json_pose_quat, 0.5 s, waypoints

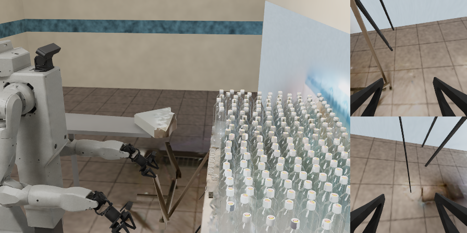R 586 -303 -97, 77 -12 -63, 0 -98 19, 89. L 590 273 -98, 76 7 -64, -2 -99 -13, 89. Base. Camera 992 -1690 992, -13 93 -34, 99 14 0
{"right": {"position": [0.586, -0.303, -0.097], "rotation": [0.085, 0.901, 0.042, 0.423], "gripper": 0.089}, "left": {"position": [0.590, 0.273, -0.098], "rotation": [0.056, -0.906, 0.037, -0.418], "gripper": 0.089}, "base": [0.000, 0.000, 0.000]}

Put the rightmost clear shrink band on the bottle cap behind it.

{"right": {"position": [0.586, -0.305, -0.097]}, "base": [0.007, 0.001, 0.028]}
